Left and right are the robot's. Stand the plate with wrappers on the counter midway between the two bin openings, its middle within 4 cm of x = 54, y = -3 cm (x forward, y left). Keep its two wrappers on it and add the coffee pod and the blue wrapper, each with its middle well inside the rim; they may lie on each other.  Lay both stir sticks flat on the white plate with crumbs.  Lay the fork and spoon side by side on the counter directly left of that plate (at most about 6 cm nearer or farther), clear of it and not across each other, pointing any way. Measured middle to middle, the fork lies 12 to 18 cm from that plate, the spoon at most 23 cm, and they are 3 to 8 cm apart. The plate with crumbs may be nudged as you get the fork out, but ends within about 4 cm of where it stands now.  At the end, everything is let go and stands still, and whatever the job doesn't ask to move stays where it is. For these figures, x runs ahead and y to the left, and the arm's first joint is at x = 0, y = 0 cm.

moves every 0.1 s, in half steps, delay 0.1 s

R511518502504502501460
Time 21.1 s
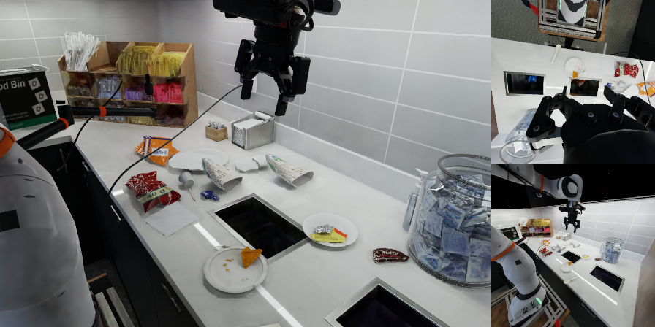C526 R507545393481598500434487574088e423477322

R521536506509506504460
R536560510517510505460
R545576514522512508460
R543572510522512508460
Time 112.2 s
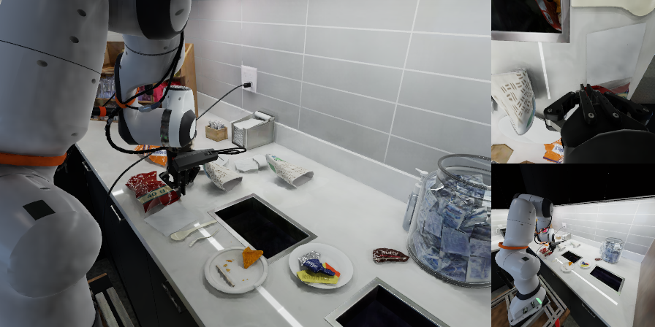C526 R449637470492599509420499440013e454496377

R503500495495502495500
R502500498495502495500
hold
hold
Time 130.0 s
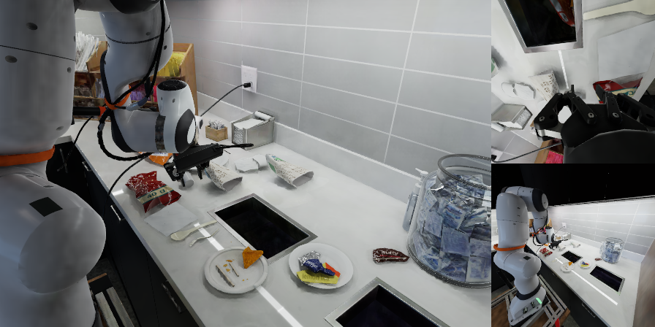C526 R456626474503593537413521455056e446489371

R462524578523502494500
R470522569519502494500
R480522557513502495500
R486522547511502496500
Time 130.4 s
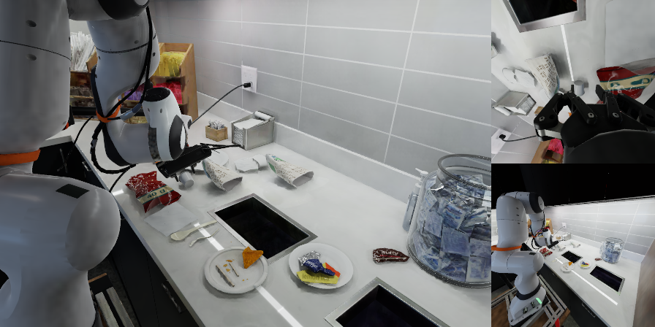C526 R451626483506588546414528458056e440492377

R492520542509502496500
R493520538510502498500
R492520534508504499500
R492522534508504499500
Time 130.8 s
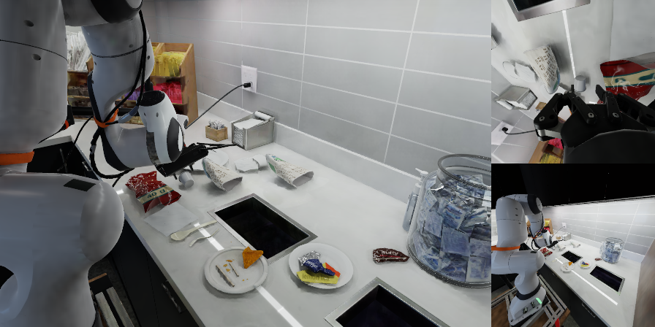C526 R449626486507586550415532458056e436494381

R490522534508504499500
R490522532508504499500
R493522526504504499500
R497522519
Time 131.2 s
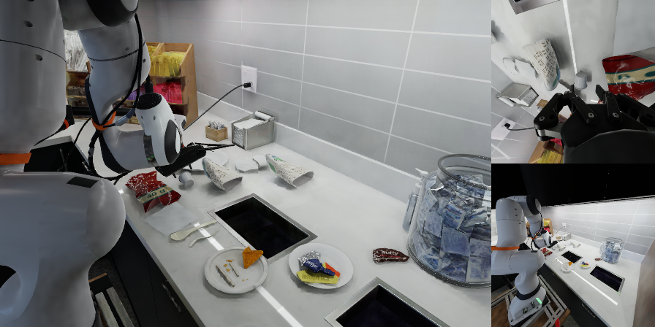C526 R448627489508584553415533460056e434496382

R501520516
R503518514
R503518514
R501520514
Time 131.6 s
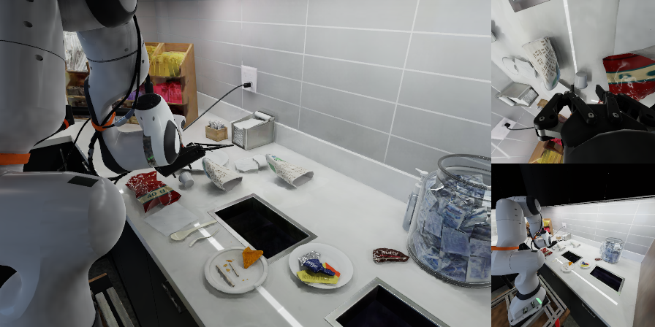C526 R448627489508584553415534460056e433496383

R500520512
R500520512
R500520512
R500520512
R500520512
R498518513
R500514510
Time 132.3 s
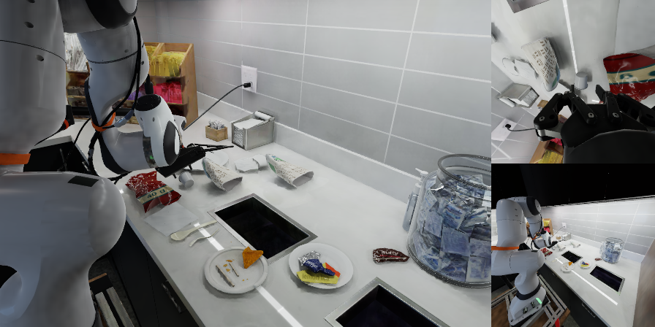C526 R448628490509584553414533461056e433497384

R499508506
R503502504
hold
hold
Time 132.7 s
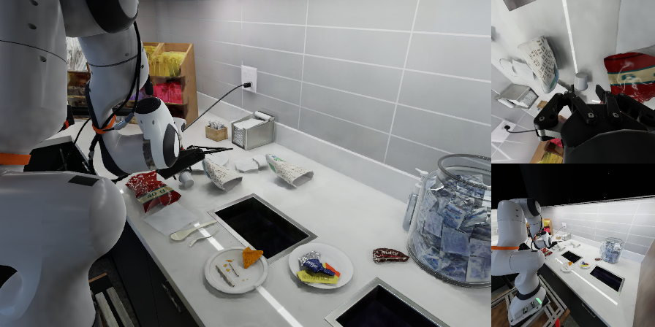C526 R448629491509584553414533462056e432499386

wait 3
R504516509
R505530517
R506534519
R506538523
R506536523
R506532523
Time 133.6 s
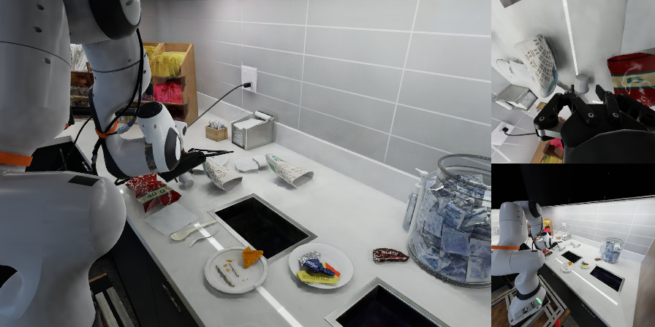C526 R448634493509584553414534461056e432502389

R506524519
R505520517
R505518515
R503518516
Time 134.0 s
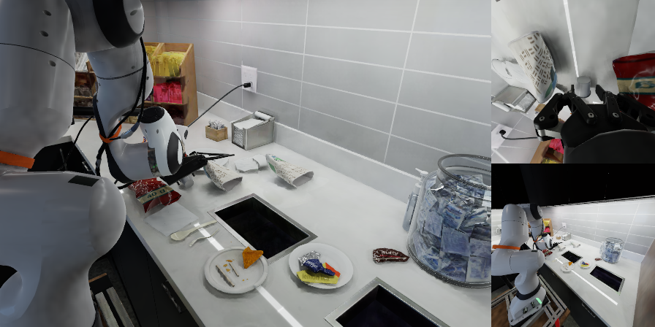C526 R449637495510584553414534461056e432505392

R503518516
R501518514
R500514512
R499510508
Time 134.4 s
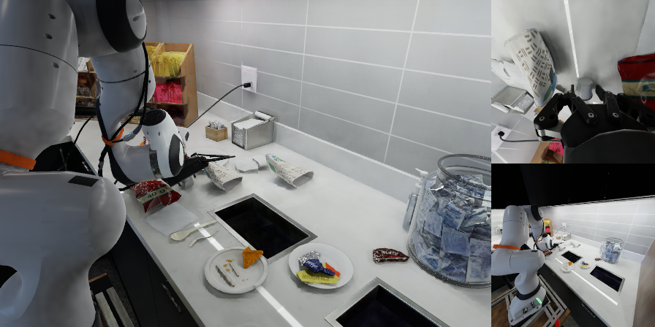C526 R449639497510584553415535461056e432507393

R499506506
R499502504
hold
hold
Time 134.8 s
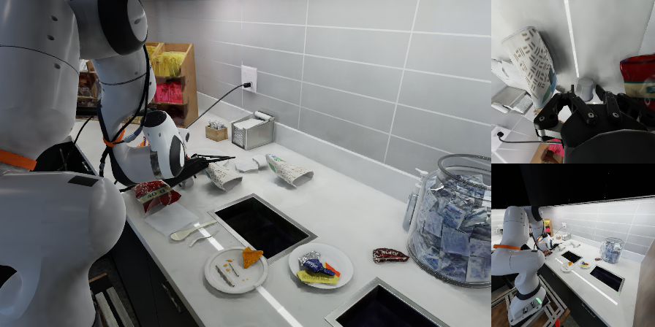C526 R449640497510584553415535461056e432508394

hold
hold
hold
hold
hold
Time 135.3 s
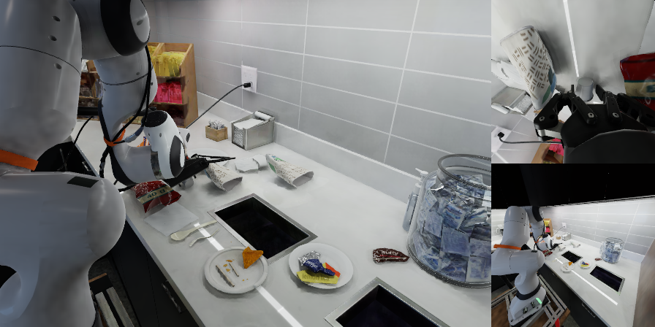C526 R449640498509584553414534462056e433508394

hold
hold
hold
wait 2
R500504502
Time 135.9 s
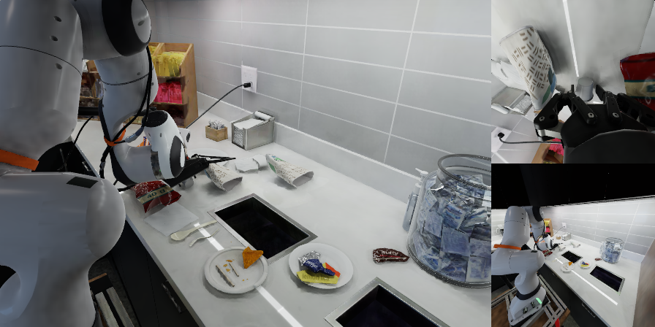C526 R449640498509584553414533462056e434508394

R499506506
R499506506500500498460
R499504504500500498460
R498502502500500500460
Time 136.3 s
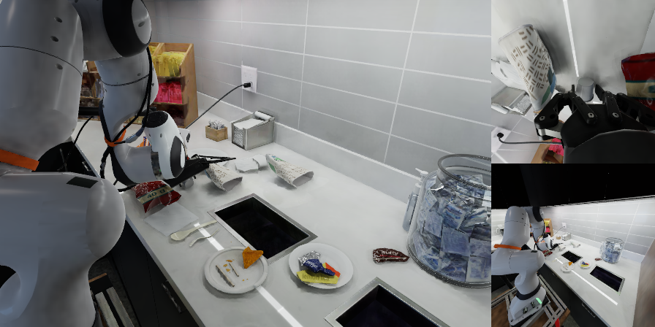C526 R449641498509584553414534461045e434508394

R498502502500500500460
R498502500500500500460
R498502500500500500460
R498502500500500500460
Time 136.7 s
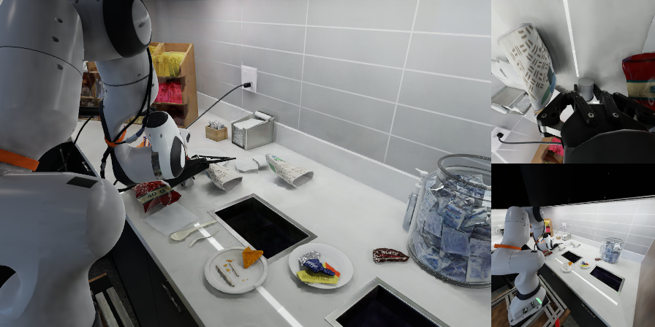C526 R449641498509584553414534461043e434508394

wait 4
R498484490
R497466482
R503452459494500501490
R508436433490500502490
R515436406482500503490
R524438386475500507490
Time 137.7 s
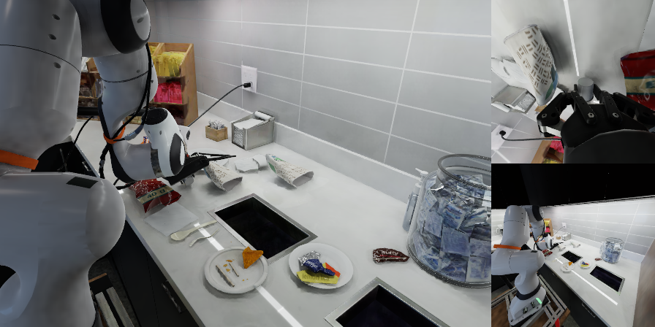C526 R450636496509585552414533461043e436504391

R527444379473500507490
R534450376472500505490
R538456373472498505490
R536462373472498505490
